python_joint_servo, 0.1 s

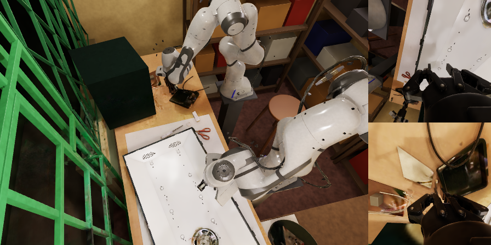R joints 48 18 -48 -152 41 160 -64, 397 -368 25, 0 0 -100, -42 91 0, 18. L joints -18 -24 28 -163 -5 139 70, 347 309 157, 0 -25 -97, 86 50 -13, 56. Camera 522 613 1147, -11 -54 -84, -98 21 0
right.servo_j([0.833, 0.310, -0.844, -2.661, 0.714, 2.786, -1.125])
right.gripper.move(0.018)
left.servo_j([-0.313, -0.415, 0.495, -2.839, -0.094, 2.433, 1.227])
left.gripper.move(0.056)

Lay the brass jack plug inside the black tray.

right.servo_j([0.816, 0.320, -0.834, -2.647, 0.721, 2.783, -1.143])
left.servo_j([-0.314, -0.575, 0.199, -2.985, -0.103, 2.502, 0.762])
left.gripper.move(0.052)
